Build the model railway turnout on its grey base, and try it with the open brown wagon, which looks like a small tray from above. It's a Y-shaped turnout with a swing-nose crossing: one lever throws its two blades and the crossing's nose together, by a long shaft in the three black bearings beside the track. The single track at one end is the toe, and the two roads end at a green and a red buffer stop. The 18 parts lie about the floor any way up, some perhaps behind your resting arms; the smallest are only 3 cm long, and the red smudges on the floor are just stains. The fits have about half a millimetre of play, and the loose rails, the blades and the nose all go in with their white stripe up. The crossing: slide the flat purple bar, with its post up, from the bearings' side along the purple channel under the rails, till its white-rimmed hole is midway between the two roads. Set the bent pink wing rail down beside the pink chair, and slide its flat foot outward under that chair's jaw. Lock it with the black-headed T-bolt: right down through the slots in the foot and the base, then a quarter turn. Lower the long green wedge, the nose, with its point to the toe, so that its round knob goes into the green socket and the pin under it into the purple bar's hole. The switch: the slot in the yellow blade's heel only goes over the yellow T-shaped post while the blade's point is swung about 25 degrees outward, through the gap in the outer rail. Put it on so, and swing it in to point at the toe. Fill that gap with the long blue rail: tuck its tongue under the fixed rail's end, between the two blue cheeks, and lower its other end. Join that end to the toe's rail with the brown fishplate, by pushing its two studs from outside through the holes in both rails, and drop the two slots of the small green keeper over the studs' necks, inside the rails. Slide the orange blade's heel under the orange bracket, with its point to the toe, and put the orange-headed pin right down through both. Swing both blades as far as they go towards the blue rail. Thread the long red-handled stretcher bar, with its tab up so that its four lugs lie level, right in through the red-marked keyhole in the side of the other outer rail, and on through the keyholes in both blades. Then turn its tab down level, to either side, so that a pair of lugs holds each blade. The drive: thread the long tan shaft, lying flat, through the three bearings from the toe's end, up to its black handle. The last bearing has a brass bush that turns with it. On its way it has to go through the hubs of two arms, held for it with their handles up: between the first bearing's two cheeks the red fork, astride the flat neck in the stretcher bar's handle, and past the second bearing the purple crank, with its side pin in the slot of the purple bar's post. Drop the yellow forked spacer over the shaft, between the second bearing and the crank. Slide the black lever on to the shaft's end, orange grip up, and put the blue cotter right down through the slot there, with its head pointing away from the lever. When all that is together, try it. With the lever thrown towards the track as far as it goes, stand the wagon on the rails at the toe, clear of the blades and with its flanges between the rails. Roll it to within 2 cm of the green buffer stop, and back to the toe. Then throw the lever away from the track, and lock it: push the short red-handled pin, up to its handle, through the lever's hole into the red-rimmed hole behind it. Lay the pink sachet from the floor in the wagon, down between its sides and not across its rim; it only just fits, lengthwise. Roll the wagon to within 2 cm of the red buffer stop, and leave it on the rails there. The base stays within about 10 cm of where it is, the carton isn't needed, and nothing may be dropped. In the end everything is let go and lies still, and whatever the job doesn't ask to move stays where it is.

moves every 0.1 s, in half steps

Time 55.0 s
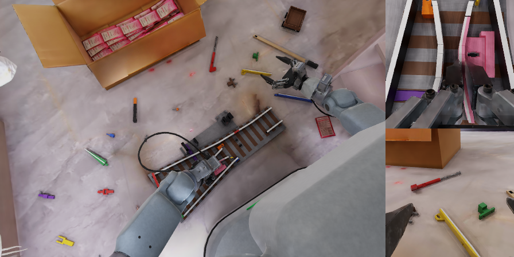C576 R569751380426528561564502577101e641672266 L516770285540586533562501422006e449648201

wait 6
L501500498
L501500498500500500514
L501500498500500500512
L500500500500500500509
hold
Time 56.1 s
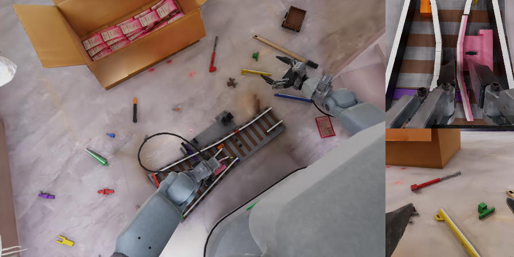C576 R569751380426528561564502577101e641672266 L516770284540586532562500422016e448647200

hold
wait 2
L497482501
L492462497
L491448499
L492444505
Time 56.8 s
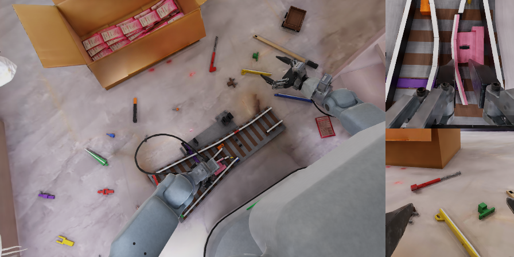C576 R569751380426528561564502577101e641672266 L514764281540586531562500422016e446643198

L496462509
L500482514
L501492513
L500492512
L500492512
L500492512
L500494512
L500494512
L501494510
L501494510
L499494509
L499496509
L499496509
L498496511
L499496509
L499496509
L499496509
L499496509
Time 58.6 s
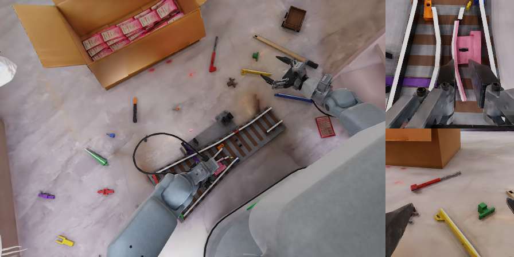C576 R569751380426528561564502577101e641672266 L514761281540586532562500421016e445642197

L504498519500502500484
L509500527500502500484
L509504527502502501491
L504506517
L503506514499502502500
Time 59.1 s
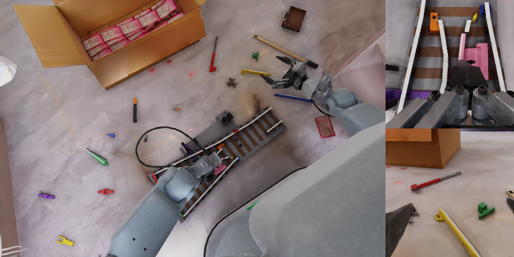C576 R569751380426528561564502577101e641672266 L517761286541586531561500421000e446644200

L503506514
L503506514499504502500
L502508511
L502506508
L499504502
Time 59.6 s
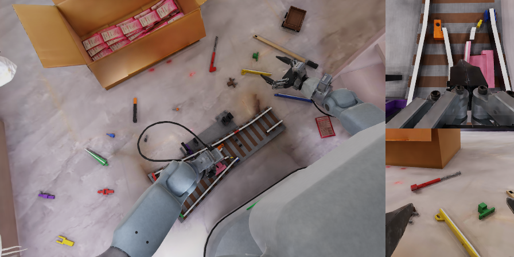C576 R569751380426528561564502577101e641672266 L518761289541586530559500419000e447646203

L498504499
L498504499
L498504499
L498504499
L498504499
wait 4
L502512501
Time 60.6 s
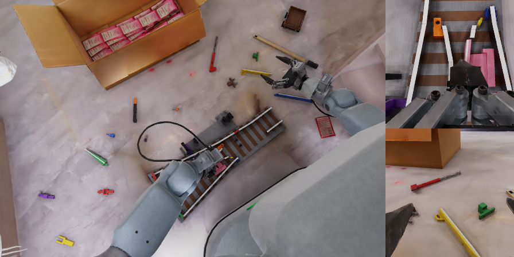C576 R569751380426528561564502577101e641672266 L517762289541586530559500419000e447646203

L505526503
L506534502
L506536499
L501524498
L498510496
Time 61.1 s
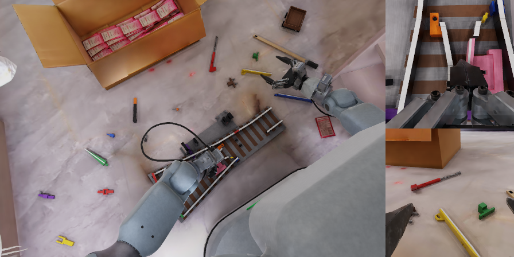C576 R569751380426528561564502577101e641672266 L519768290541586530559500419000e449650205

L498502496
L502502494
L504502493
L504500493
L505498496
L505498496
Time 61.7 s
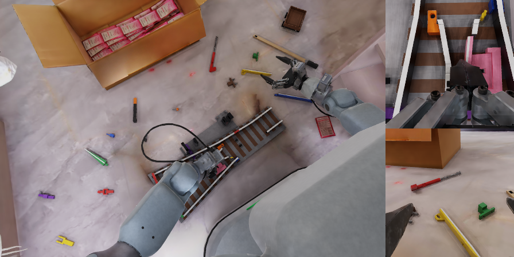C576 R569751380426528561564502577101e641672266 L519769289540587530559500419000e449649205

L507498497
L507498497
L504498498
L504498498
L506498499
L506496499
L503496502
L501498506
L498480503
L494464498
L494452498
L496448499
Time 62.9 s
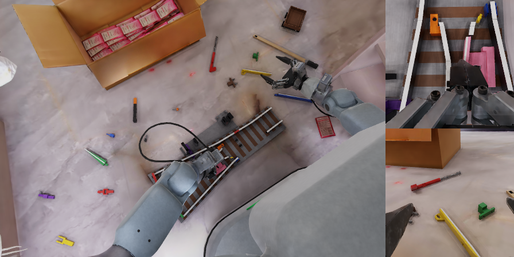C576 R569751380426528561564502577101e641672266 L518763288540587529559500419000e447647204

L499466502
L501484503
L503494502
L502494501
L502494501
L502494501
L501496503
L501496503
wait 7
L502504501
L505508503
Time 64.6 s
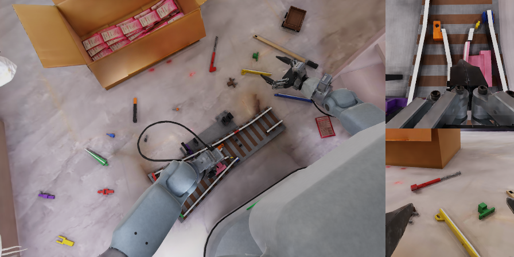C576 R569751380426528561564502577101e641672266 L518760289541586530559500419000e446645203

L508512505
L507516504
L503514499
L501510496
L501506496
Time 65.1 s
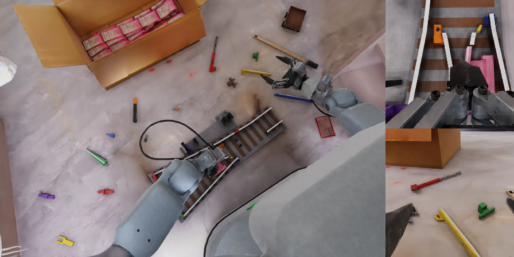C576 R569751380426528561564502577101e641672266 L519761290541586530559500419000e447647204

L499506497
L501504498
L501504498
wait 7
L502514501
L503526502
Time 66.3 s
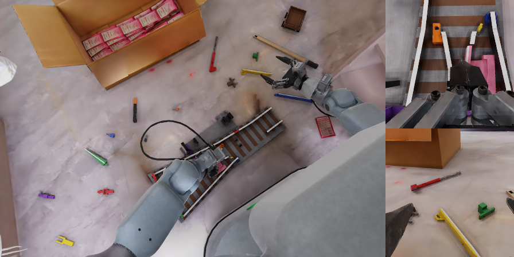C576 R569751380426528561564502577101e641672266 L520764290541586530559500419000e448648204

L504534501
L503534502
L500522500
L498508499
L499502497
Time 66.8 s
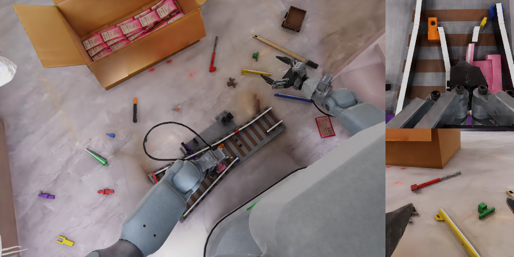C576 R569751380426528561564502577101e641672266 L520769290540586530559500419000e450650206

L501500496
L503500495
L504498498
L505498496
L505498496
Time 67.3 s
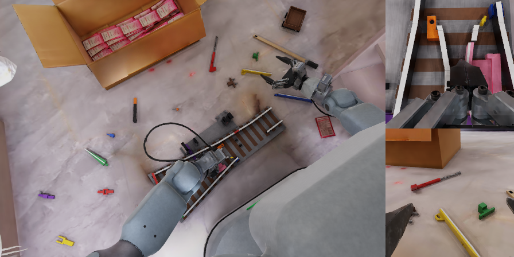C576 R569751380426528561564502577101e641672266 L520769290540587530559501420000e450651206

L507498497
L507496497
L505496496
L507496497
L504498498
L504498498
L502498501
L501498506
L498480503
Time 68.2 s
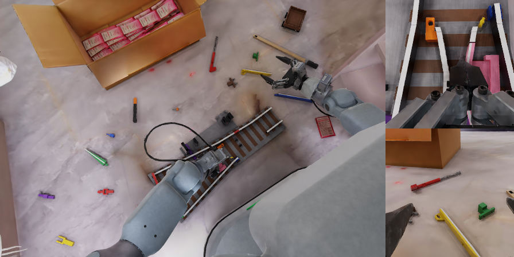C576 R569751380426528561564502577101e641672266 L521769290540587530559500419000e450650206

L493462500
L491450499
L494448501
L498466503
L502482504
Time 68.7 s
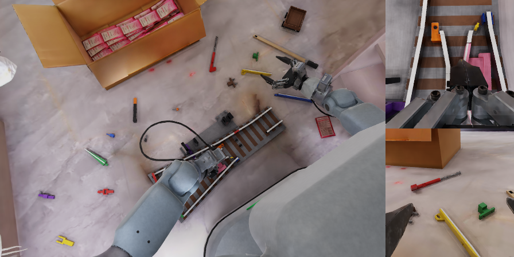C576 R569751380426528561564502577101e641672266 L519761289540587530559500419000e447646203

L502492504
L501494503
L501494503
L499494504
L501494503
L501494503
L499494504
L499494504
L501494503
L501496503
L501496503
L480456509496490502500
L461416515494482506500
L449414531496480507522
